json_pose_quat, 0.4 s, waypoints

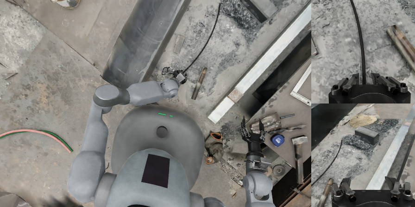R 309 -387 153, 77 7 -64, 8 -100 0, 73. L 451 -39 -210, 38 -23 -90, -51 -86 0, 26. Camera 410 41 1101, -16 4 -99, 25 -96 -8
{"right": {"position": [0.309, -0.387, 0.153], "rotation": [0.019, -0.904, -0.037, -0.425], "gripper": 0.073}, "left": {"position": [0.451, -0.039, -0.210], "rotation": [0.061, 0.939, -0.259, 0.217], "gripper": 0.026}}

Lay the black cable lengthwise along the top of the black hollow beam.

{"right": {"rotation": [0.020, -0.904, -0.037, -0.425]}, "left": {"position": [0.455, -0.040, -0.222], "rotation": [0.059, 0.940, -0.259, 0.213], "gripper": 0.021}}
